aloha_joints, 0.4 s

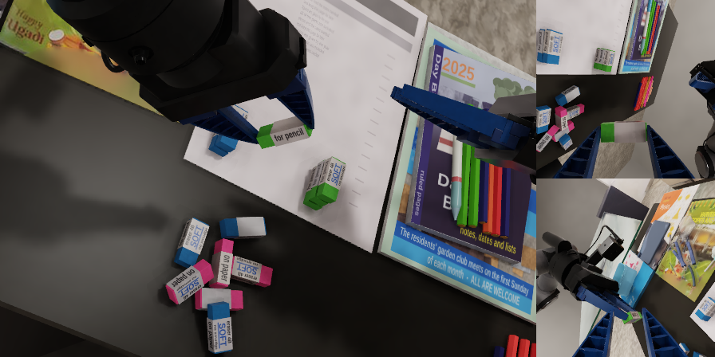R joints -40 -47 32 -74 -129 64 -117, 411 -40 213, 4 96 -28, 45 -27 -85, 29. L joints -29 53 -34 -102 103 50 53, 361 42 163, 13 -83 -55, 24 -51 83, 43. Camera 34 275 708, 43 -36 -83, 25 -83 49
[-0.511, 0.920, -0.587, -1.776, 1.804, 0.877, 0.924, 0.43, -0.701, -0.822, 0.565, -1.300, -2.256, 1.122, -2.034, 0.28]

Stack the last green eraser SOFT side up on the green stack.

[-0.516, 0.837, -0.492, -1.653, 2.019, 0.876, 0.345, 0.32, -0.669, -0.743, 0.492, -1.203, -2.339, 1.202, -2.163, 0.29]
